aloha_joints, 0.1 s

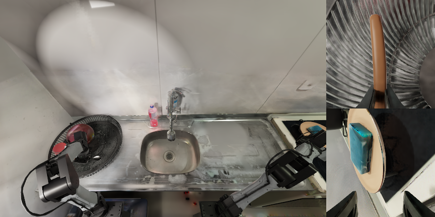R joints -61 135 112 -9 0 90, 317 -893 261, 41 -75 -53, -25 46 -85, 48. L joints 25 96 55 -35 -22 -62, 265 507 167, 3 43 -90, 100 -1 3, 11. Camera -59 -40 1013, 66 3 -75, 0 -100 -3
[0.444, 1.673, 0.952, -0.617, -0.387, -1.083, 0.11, -1.072, 2.361, 1.960, -0.150, 0.000, 1.566, 0.49]

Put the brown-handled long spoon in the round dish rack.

[0.448, 1.694, 0.934, -0.617, -0.396, -1.076, 0.00, -1.070, 2.359, 1.954, -0.151, -0.003, 1.565, 0.50]
